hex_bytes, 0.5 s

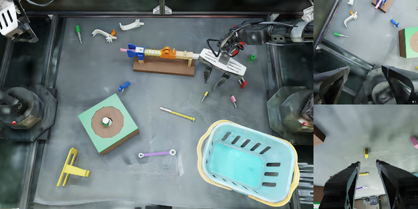R 177 808 347, -18 94 -30, 87 1 -49, 25. L -357 582 416, 24 97 12, 46 -1 -89, 61. Camera 862, -2 95 32, 100 2 0

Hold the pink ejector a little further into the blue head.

8137F692A800800800995800800800800800800000
